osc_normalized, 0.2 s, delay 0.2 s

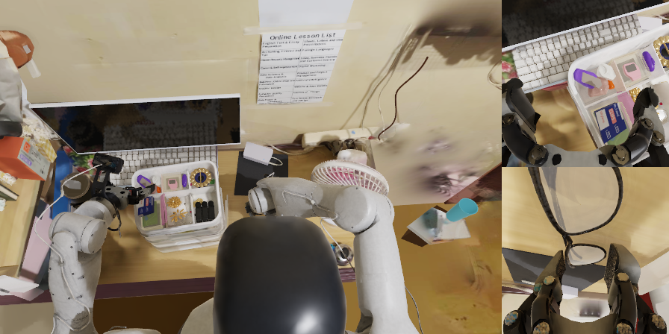R 455 -23 29, 18 7 -98, -34 94 1, 51. L 450 340 308, 76 -23 -61, -26 -96 3, 120. Camera 44 21 1249, 42 -2 -91, -3 -100 0

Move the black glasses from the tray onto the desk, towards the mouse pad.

[0.003, -0.005, -0.028, 0.000, 0.000, 0.000, 0.82, 0.000, 0.000, 0.000, 0.000, 0.000, 0.000, -1.00]
